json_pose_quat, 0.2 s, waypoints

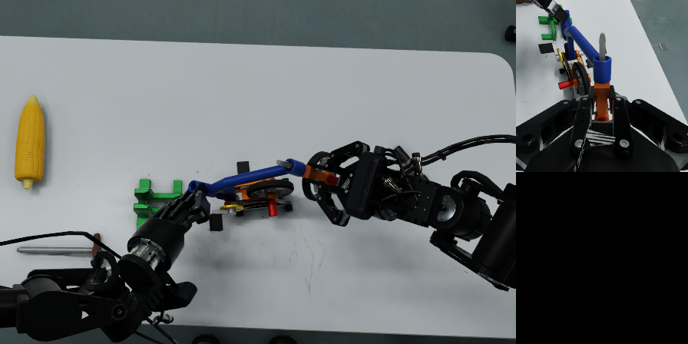R 431 -117 165, 41 63 -66, 91 -28 29, 22. L 410 81 120, 76 -35 -55, -8 79 -61, 23. Camera 158 -27 1044, 30 0 -95, 1 -100 0
{"right": {"position": [0.431, -0.117, 0.165], "rotation": [0.122, -0.698, -0.586, -0.392], "gripper": 0.022}, "left": {"position": [0.410, 0.081, 0.120], "rotation": [0.383, -0.170, 0.865, -0.278], "gripper": 0.023}}

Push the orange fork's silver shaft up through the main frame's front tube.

{"right": {"gripper": 0.007}, "left": {"rotation": [0.383, -0.169, 0.865, -0.278], "gripper": 0.011}}
